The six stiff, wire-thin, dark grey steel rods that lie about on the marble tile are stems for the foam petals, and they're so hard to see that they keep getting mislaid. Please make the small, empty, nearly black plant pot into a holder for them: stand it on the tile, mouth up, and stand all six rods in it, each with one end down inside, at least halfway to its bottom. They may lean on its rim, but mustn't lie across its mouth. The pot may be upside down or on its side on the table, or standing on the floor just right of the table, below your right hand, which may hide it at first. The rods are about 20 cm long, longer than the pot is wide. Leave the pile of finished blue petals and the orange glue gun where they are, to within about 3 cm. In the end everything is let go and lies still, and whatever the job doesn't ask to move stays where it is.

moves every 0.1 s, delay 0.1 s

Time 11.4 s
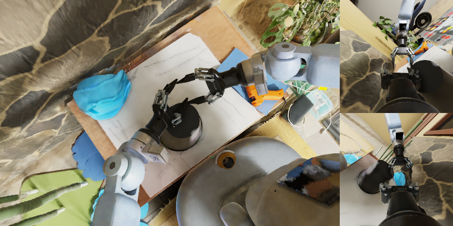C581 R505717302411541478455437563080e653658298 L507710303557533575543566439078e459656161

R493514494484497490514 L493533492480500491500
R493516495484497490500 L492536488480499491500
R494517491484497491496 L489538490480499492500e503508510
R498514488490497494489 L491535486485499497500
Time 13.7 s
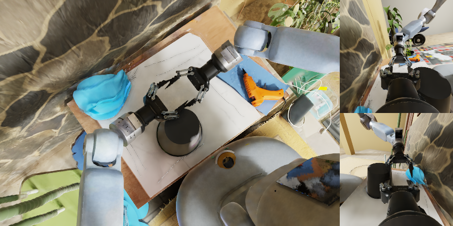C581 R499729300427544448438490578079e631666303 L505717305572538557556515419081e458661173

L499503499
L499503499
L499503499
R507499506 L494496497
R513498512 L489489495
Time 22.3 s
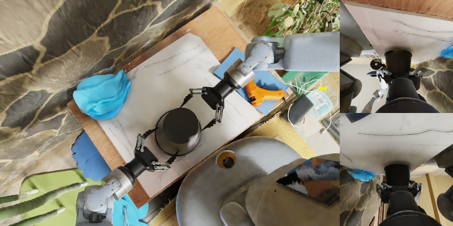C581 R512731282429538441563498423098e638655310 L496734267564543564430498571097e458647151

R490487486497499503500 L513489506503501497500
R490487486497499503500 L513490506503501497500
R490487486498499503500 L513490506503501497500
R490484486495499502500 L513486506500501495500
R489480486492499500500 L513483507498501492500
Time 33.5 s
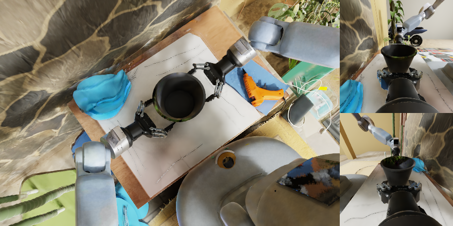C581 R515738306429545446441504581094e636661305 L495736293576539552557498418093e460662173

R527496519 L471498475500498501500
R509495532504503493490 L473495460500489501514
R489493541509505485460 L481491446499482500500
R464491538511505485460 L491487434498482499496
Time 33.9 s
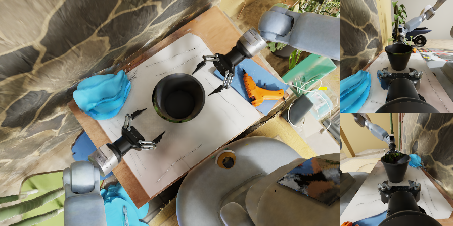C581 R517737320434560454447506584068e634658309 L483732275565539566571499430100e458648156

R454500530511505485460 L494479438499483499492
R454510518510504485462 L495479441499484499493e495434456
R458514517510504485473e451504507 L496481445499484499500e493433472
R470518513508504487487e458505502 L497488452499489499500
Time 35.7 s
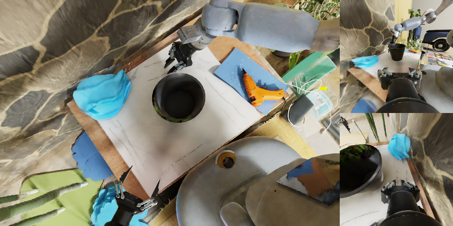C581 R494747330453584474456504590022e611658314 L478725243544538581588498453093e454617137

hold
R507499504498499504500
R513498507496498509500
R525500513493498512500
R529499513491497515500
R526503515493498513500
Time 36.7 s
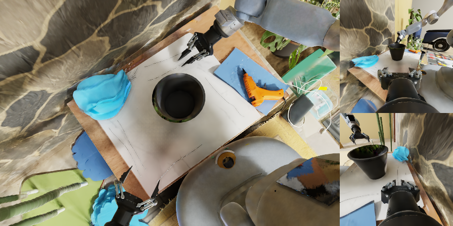C581 R506747336434561457448503586022e616660312 L478725243544538581588498453093e454617137

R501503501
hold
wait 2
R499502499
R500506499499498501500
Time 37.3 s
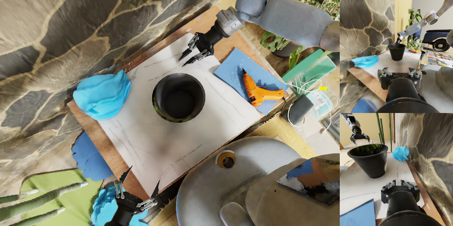C581 R507748337433561457448503586022e613661312 L478725243544538581588498453093e454617137

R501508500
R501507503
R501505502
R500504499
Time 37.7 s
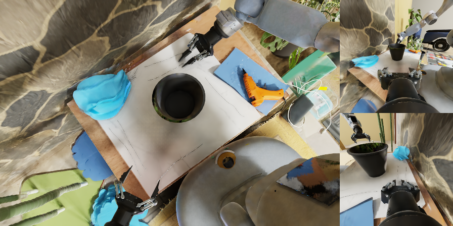C581 R507750337433560456447504585022e610661311 L478725243544538581588498453093e454617137

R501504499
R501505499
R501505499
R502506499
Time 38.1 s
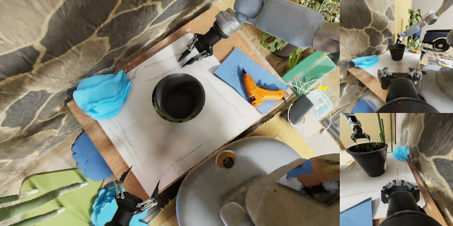C581 R506751337433559456447503585022e609661311 L478725243544538581588498453093e454617137

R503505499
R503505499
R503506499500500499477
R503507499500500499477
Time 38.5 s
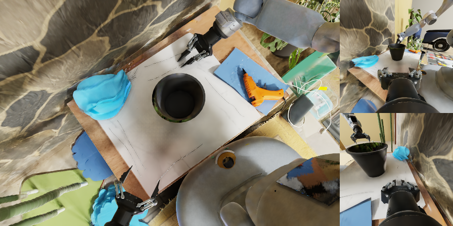C581 R506751337433559456447503585013e609661311 L478725243544538581588498453093e454617137

R504508499500500498487
R504507500
R505499499
R505491499
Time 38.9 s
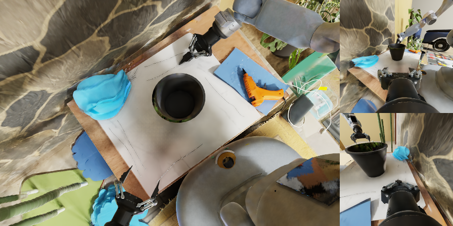C581 R506751337433560456447504585000e610661311 L478725243544538581588498453093e454617137

R505479496
R501470491
R501468488
R501470487
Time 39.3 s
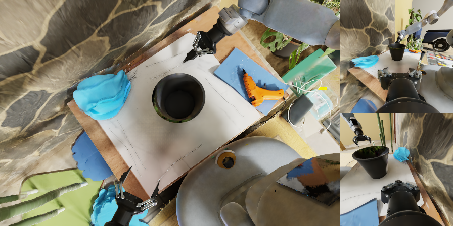C581 R509742336434561456448505585000e619659312 L478725243544538581588498453093e454617137

R499482491
R497494495
R498501497
R499502498
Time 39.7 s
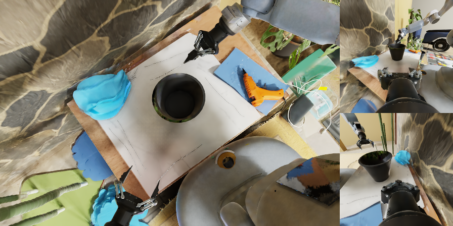C581 R509739333434561456447504585000e623658313 L478725243544538581588498453093e454617137

R500500500
R500500500
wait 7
R498485500
R497470501
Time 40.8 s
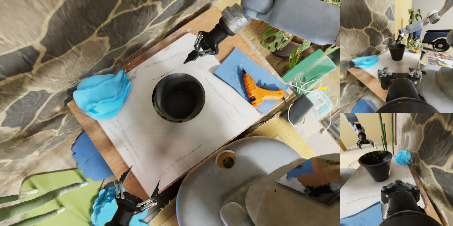C581 R509738333434561456447505585000e625657313 L478725243544538581588498453093e454617137

R498449501
R501438498
R507447485498509496500
R512460473496518491500
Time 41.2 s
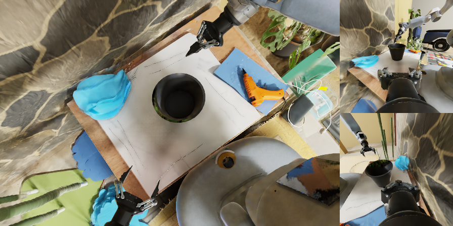C581 R511717334433562460455508589000e636652313 L478725243544538581588498453093e454617137

R516469459494519490500
R512466458494519491500e540497478
R511469459494519491500e532490487
R509470459494520491500
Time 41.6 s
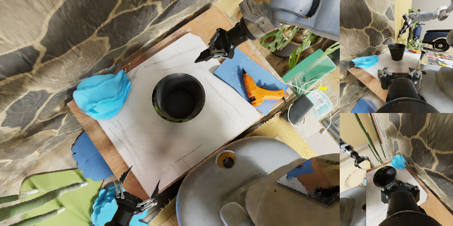C581 R517706320433570476489523597001e652645310 L478725243544538581588498453093e454617137

R509475461495520489500
R512478462495521486500e500441529
R511481460494523485500e491469520
R509482460493523486500e481491516
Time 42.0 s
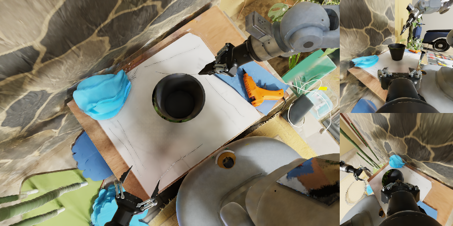C581 R519697308438578489522530593001e653632317 L478725243544538581588498453093e454617137

R505485460493524486500
R502487462493524486500e455509520
R497490465492524486500e443511521
R493492471494521488500
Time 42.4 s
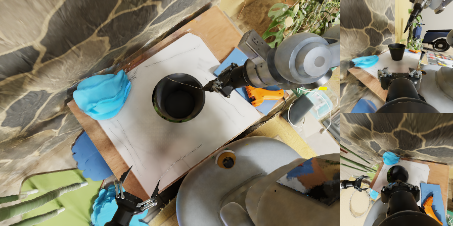C581 R519692294453588500559532574001e638633323 L478725243544538581588498453093e454617137

R489498479494521489500
R488502483494521489500
R484506489494522489500e439494508
R482509492494522489500e440471512
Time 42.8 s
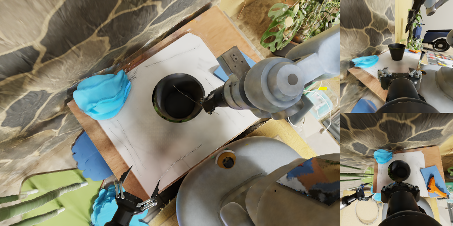C581 R514693285469595503584526547001e612636327 L478725243544538581588498453093e454617137

R481515500495522488500
R480518504496523488500
R480524506495523489500e456489495
R479526509495521490500
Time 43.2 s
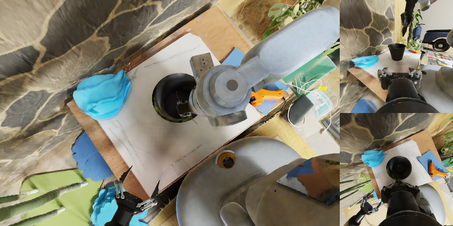C581 R505700283486599501598514515001e592630328 L478725243544538581588498453093e454617137

R489534509498513493500
R500540506500504497500
R505536503
R504528502
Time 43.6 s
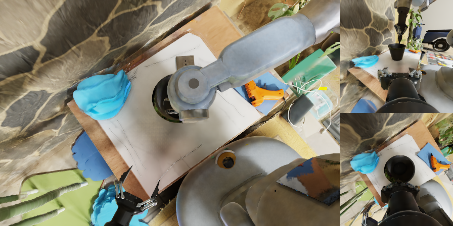C581 R503715285492600500600508504001e586634325 L478725243544538581588498453093e454617137

R501514502
R502505501
hold
hold
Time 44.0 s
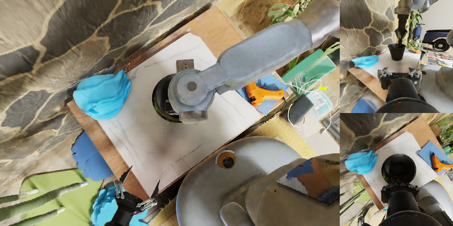C581 R503717286492600500600508504001e587635325 L478725243544538581588498453093e454617137

R500500501500500501522
R500499501500500501522
R513484512504493501517
R524469524508487502505
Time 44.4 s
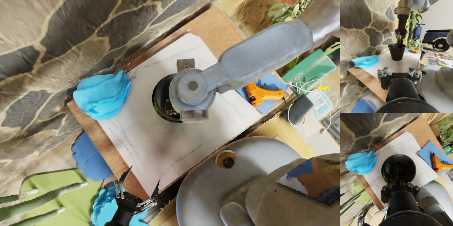C581 R505715288492600502599508508021e591633326 L478725243544538581588498453093e454617137

R533475533510484503500
R539487534511481503500
R542508533511482502500
R539522531510482503500e549482505
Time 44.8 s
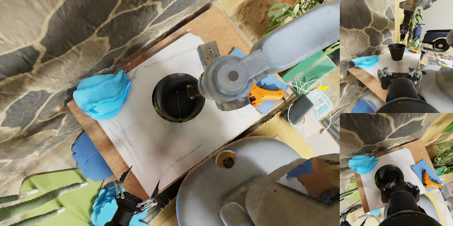C581 R519710303484597516594510534021e607625331 L478725243544538581588498453093e454617137

R536539525509483502500e541491501
R532546523509485501500
R526553513507487500500
R521555510506489500500
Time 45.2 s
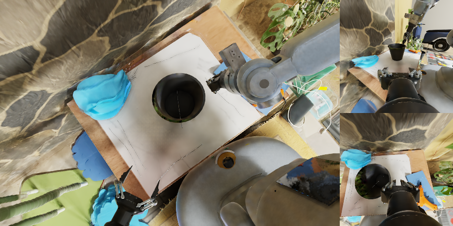C581 R530727313476594525583507556021e620624331 L478725243544538581588498453093e454617137

R514550506505492500500
R512544505504495499500e506524491
R506532502e505522492
R505526501
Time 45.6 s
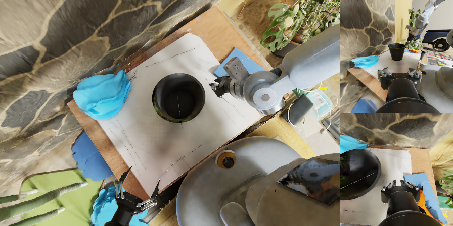C581 R535745315473592527577503564021e622631329 L478725243544538581588498453093e454617137

R500512502
R501504501
hold
hold
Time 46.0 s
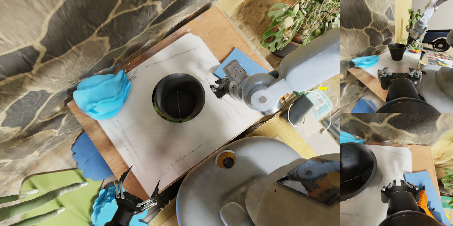C581 R535748315473592528577503564021e622634328 L478725243544538581588498453093e454617137

R499503499500499501500
R498507498499498501500
R500508498
R501506500
R500505499
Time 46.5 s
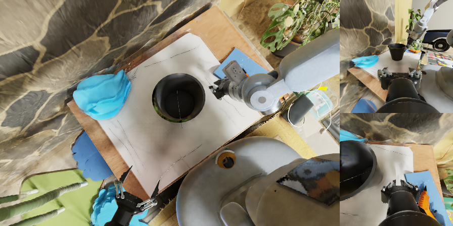C581 R534750315472592526576505565021e622634327 L478725243544538581588498453093e454617137

R501505500
R501505499
R503505499
R504504499
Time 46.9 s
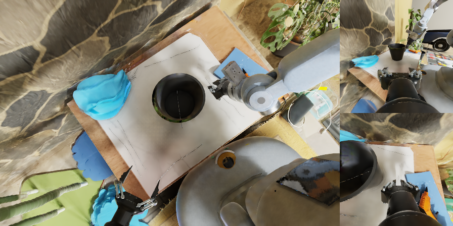C581 R533750315471592527576505565021e622635327 L478725243544538581588498453093e454617137

R504503499
R504502498
R504501498
R504502499500500499478
R504504499500500499478
R502505499500500499488
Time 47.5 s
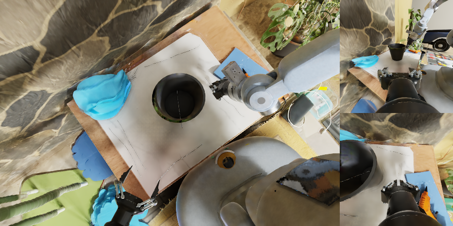C581 R534751315472592527576504565001e622635327 L478725243544538581588498453093e454617137

R501504499
R502496499
R503488499
R504476502
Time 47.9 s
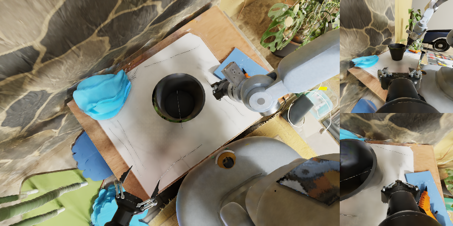C581 R535749315473592527576503565001e623634327 L478725243544538581588498453093e454617137

R504470504e520488501
R505470506e522489500
R505473504
R502484502
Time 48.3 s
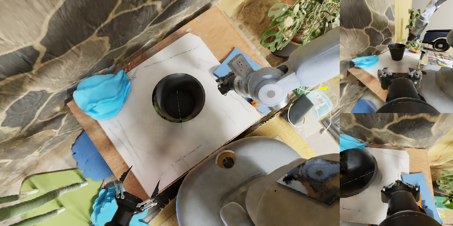C581 R537738317473592527576503565001e628630328 L478725243544538581588498453093e454617137

R499495500
R500501499
R500503499
R500500500
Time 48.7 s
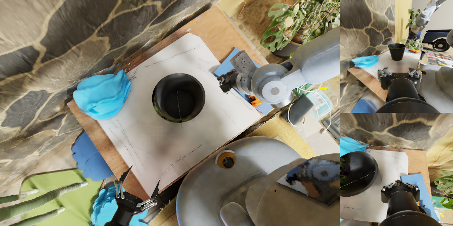C581 R537737318472592527576504565001e630628328 L478725243544538581588498453093e454617137

R500500500
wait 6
R493485500502499502500
R486471500503499504500
R474453499505498508500
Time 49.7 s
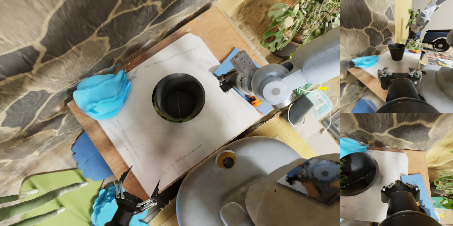C581 R534730318469590530575504566001e630627328 L478725243544538581588498453093e454617137

R469443499506497510500
R465438497506496510500e502496501
R463438498507496510500e499500500
R461441496507496512500
